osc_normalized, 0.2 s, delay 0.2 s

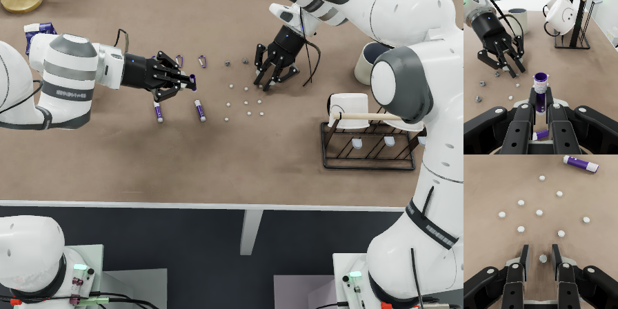R 501 -109 14, -58 49 -65, 66 75 -1, 29. L 422 76 133, 6 -91 -40, -100 -6 0, 12. Camera -146 -27 998, 40 0 -91, 2 -100 1

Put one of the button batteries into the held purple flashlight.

[0.000, 0.005, 0.033, 0.000, 0.000, 0.000, 0.35, 0.001, 0.003, 0.000, 0.000, 0.000, 0.000, 1.00]
